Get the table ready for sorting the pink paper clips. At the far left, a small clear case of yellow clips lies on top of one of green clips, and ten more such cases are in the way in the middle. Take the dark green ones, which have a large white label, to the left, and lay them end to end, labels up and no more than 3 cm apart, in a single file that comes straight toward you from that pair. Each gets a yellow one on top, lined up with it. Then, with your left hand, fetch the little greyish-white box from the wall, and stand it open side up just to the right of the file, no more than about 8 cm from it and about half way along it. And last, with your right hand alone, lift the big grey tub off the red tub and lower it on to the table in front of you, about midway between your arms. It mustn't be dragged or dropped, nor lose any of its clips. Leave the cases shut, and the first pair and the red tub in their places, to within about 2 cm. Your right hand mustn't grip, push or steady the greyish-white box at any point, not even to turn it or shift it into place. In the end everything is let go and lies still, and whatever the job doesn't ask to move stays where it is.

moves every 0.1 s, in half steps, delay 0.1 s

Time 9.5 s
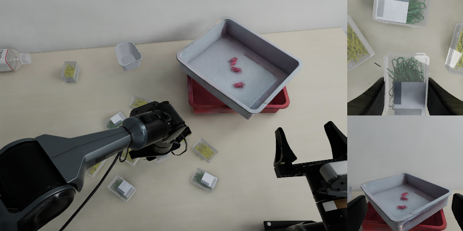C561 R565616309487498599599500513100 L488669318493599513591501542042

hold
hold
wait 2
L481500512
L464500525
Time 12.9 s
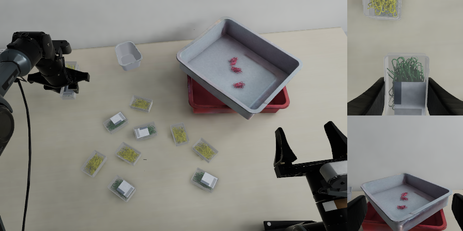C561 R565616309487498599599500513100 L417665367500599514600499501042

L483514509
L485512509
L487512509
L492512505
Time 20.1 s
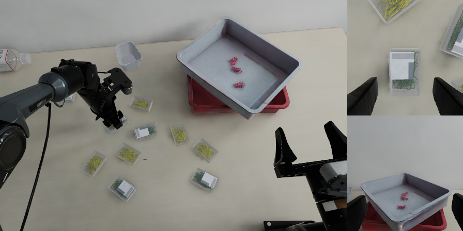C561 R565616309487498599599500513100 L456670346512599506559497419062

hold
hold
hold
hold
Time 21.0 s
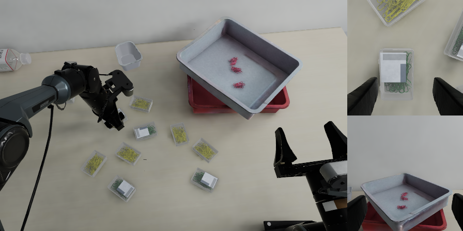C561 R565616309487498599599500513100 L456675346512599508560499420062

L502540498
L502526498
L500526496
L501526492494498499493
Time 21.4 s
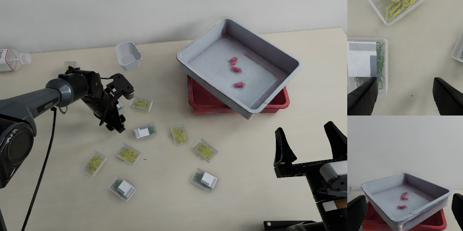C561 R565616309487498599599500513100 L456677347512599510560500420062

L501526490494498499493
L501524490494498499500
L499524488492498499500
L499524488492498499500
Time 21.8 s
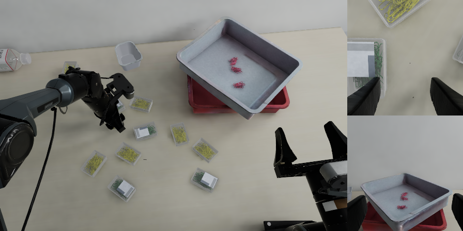C561 R565616309487498599599500513100 L456677348512599510560501420056

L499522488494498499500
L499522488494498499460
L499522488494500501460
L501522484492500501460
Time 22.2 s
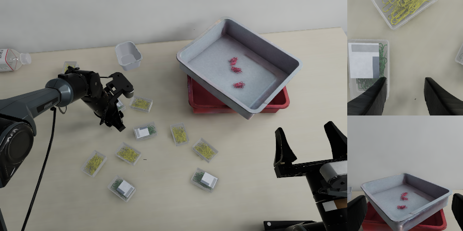C561 R565616309487498599599500513100 L456677349513598512561502421022

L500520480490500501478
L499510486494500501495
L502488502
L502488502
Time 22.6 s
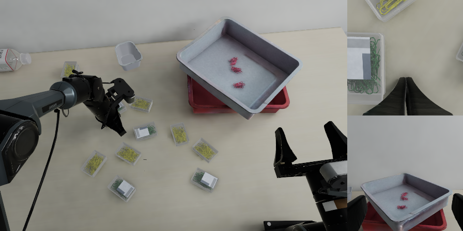C561 R565616309487498599599500513100 L456682346512599507561498421000

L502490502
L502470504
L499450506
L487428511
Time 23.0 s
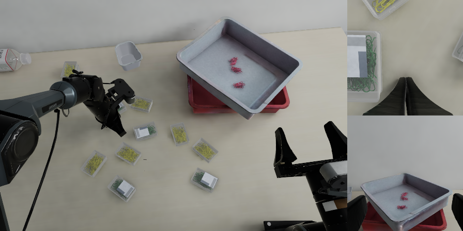C561 R565616309487498599599500513100 L456680345512599505561497421000

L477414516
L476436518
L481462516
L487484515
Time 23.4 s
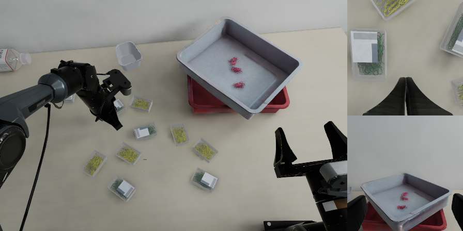C561 R565616309487498599599500513100 L455670345513599505561496421000

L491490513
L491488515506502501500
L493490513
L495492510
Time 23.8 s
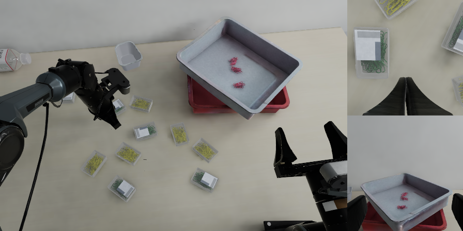C561 R565616309487498599599500513100 L454670346513599506561497420000

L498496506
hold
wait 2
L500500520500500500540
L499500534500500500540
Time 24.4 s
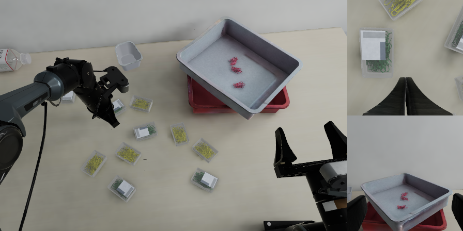C561 R565616309487498599599500513100 L454668347513599507560498420011

L497502530498500500540
L496512522496500502535
L497516516494502501521
L499516516494502501508
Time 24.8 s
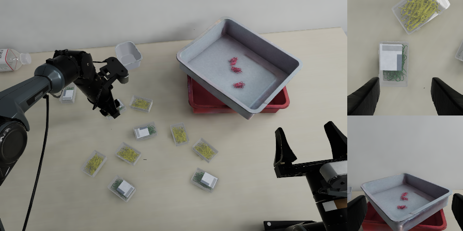C561 R565616309487498599599500513100 L454667354513599510560500420065

L499516514494502501500
L497516512494500501500
L497516510494500501500
L497516510494500501500
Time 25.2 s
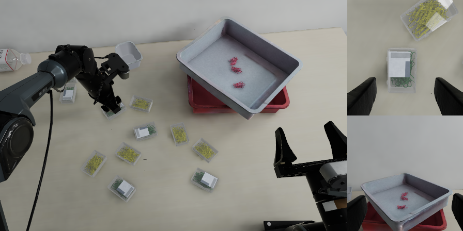C561 R565616309487498599599500513100 L454667358513599510560500420065

L497516510
L498516504
L498516498
L499514494
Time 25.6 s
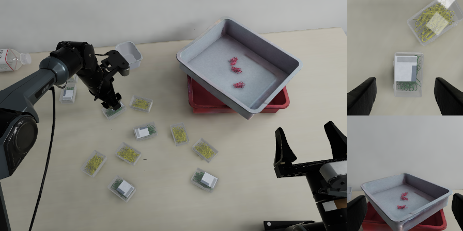C561 R565616309487498599599500513100 L454667360513599509560500420065

L499514492
L499514492
L499516492
L501514494
L500510496
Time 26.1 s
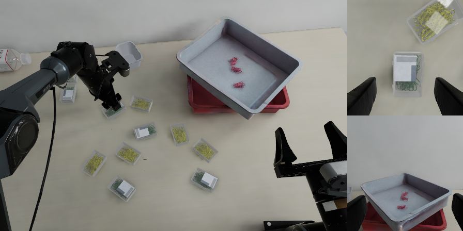C561 R565616309487498599599500513100 L454668359513599508560499420065

L500504498
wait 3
L500520498
L500544496
L501558494
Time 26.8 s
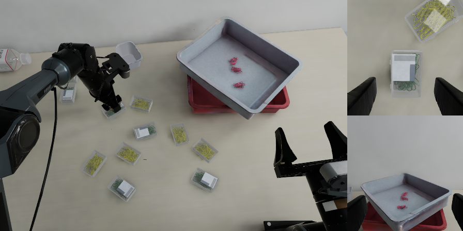C561 R565616309487498599599500513100 L454671358512599506560498420065

L500564498
L502546500
L504530502
L504516500502500498496
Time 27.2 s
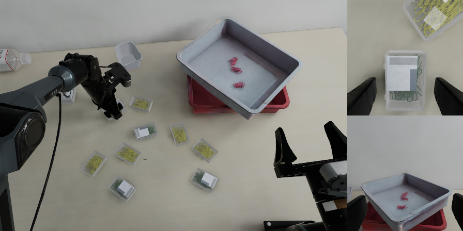C561 R565616309487498599599500513100 L453679358512599505560497420065

L504510500
L504508500502500498491
L504506500500498498493
L504506500
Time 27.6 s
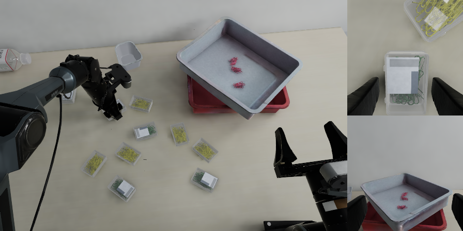C561 R565616309487498599599500513100 L453680358512599506559498419056

L502506500
L504504500
hold
L502500498500500498460
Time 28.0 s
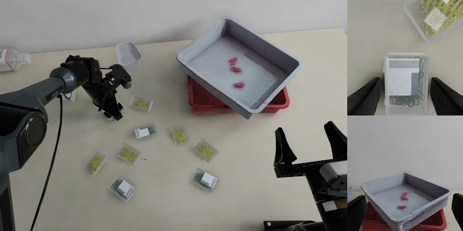C561 R565616309487498599599500513100 L453680358512599506560498420056

L500500498500500498460
L500500500500500500460
L500500500500500500460
L500500500500500500460
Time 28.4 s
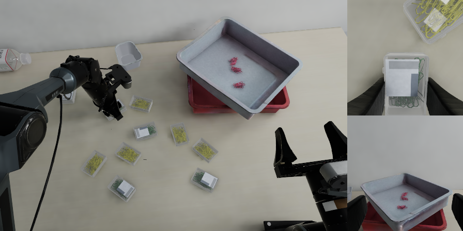C561 R565616309487498599599500513100 L453680358512599506560497420042

L500480500
L500460500
L488436497
L476414500
L478428502
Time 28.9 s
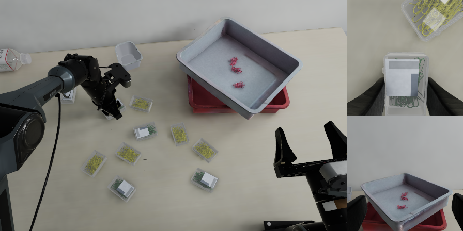C561 R565616309487498599599500513100 L453675357513599505560497420042

L486452505
L494474503
L498482504
L498482504
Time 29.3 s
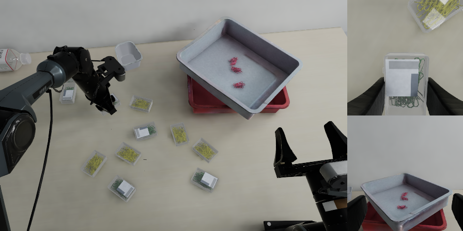C561 R565616309487498599599500513100 L451671357513599506561497420042

L498482506
L498484504
L498488504
L498494502
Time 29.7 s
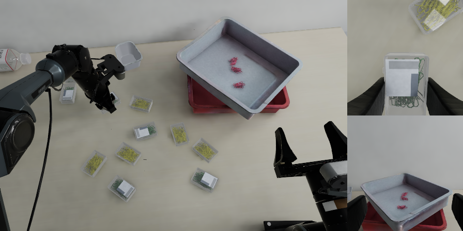C561 R565616309487498599599500513100 L451669358513599507560497420042

hold
hold
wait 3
L482500496500490500490
L462500495500478500490
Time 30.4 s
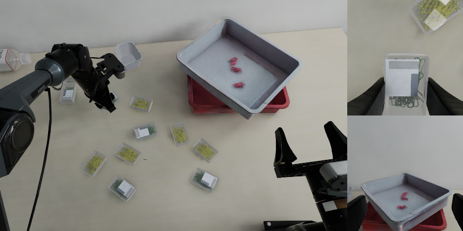C561 R565616309487498599599500513100 L450669358513599507560498420042

L449502492500464500490
L442504493500452500490
L444504495502448500490
L446504497502446500490
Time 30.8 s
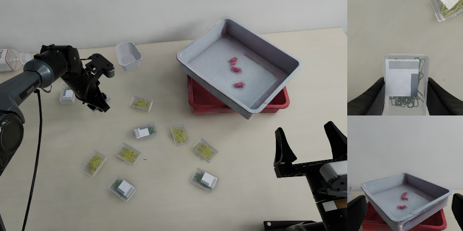C561 R565616309487498599599500513100 L441668356510599508576497435042

L446504497502446500490
L446504497502446500490
L446504495502446500490
L444504495502446500490
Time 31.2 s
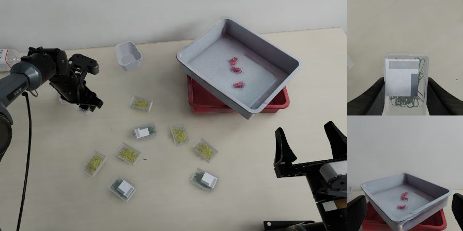C561 R565616309487498599599500513100 L433668355508599510590498455042

L444504495502444500490
L444506495502444500490
L442510495502448500490
L438514495502450500490
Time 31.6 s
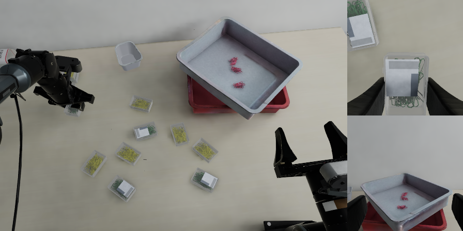C561 R565616309487498599599500513100 L423668354503599512599499487042

L442526495502466498490
L452534496502482498490
L462538497502492500490
L474538498
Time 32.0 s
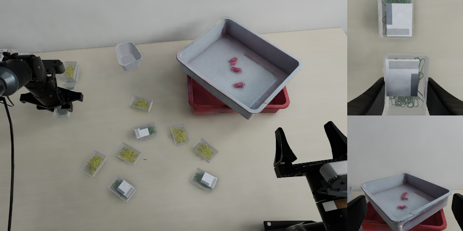C561 R565616309487498599599500513100 L413671353501599514600499501042

L486540497
L494540498
L498538498
L498536498
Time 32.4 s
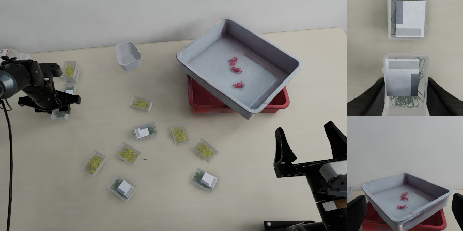C561 R565616309487498599599500513100 L412674353501599514600499502042

L498536498
L498536498
L498534496
L498528496500500498522
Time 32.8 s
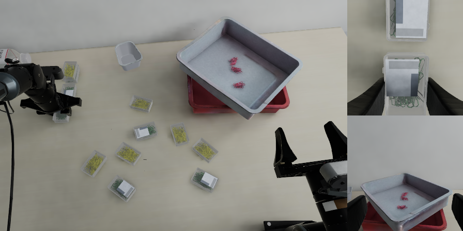C561 R565616309487498599599500513100 L412677353501599514600499502042

L498522496500500498522
L498518498498500500519
L500518496
L500518496
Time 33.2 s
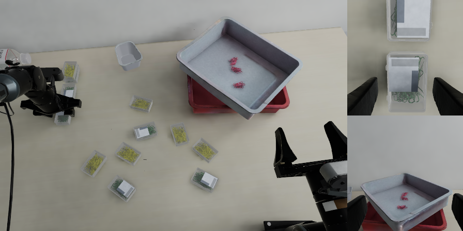C561 R565616309487498599599500513100 L411678353501599514600499501062

L500514498
L500510498
L500504500
hold
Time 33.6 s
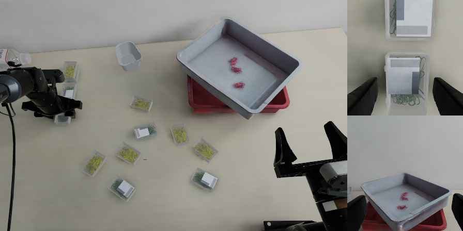C561 R565616309487498599599500513100 L411680353501599513600499501062

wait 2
L502476500
L502452500
L523438494500504500500
L545428494502510500500
L567442490502526500500
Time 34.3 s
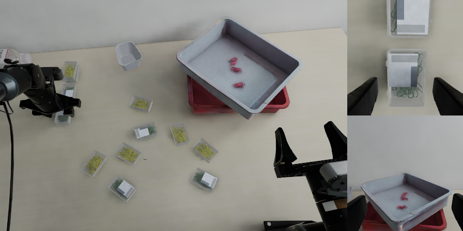C561 R565616309487498599599500513100 L413674352501599513600499500062

L581460487502540500500
L586478481500550500500
L586486477498554498500
L588490479498554498500
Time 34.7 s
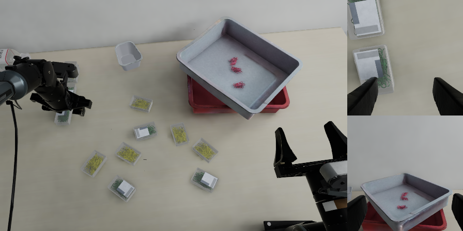C561 R565616309487498599599500513100 L424670351503599513598500481062

L588488479500554498500
L588488479500554498500
L586488479500554498500
L586488479500554498500
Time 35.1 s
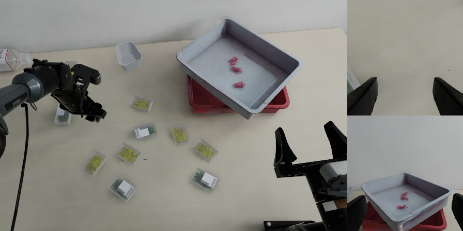C561 R565616309487498599599500513100 L440670348508599511586499450062

L586488477500552498500
L588488477500554498500
L588488477500554498500
L588488479500554498500
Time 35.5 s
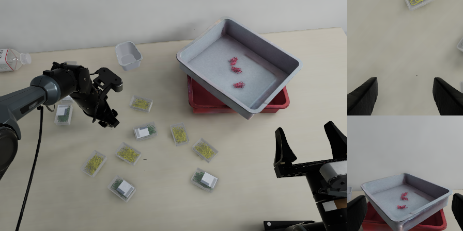C561 R565616309487498599599500513100 L454670345511599509568499427062

L588490481498554498500
L586494481498552500500
L578496479498548500500
L560496481498536500500
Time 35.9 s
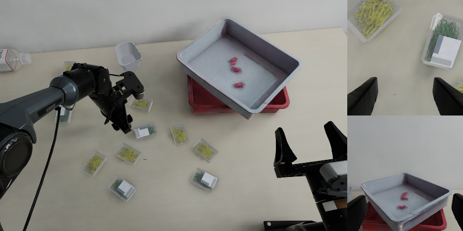C561 R565616309487498599599500513100 L467669343513599506545500411062

L552496484498528500500
L545496488496520498500
L541496487496516498500
L535496487496514498500
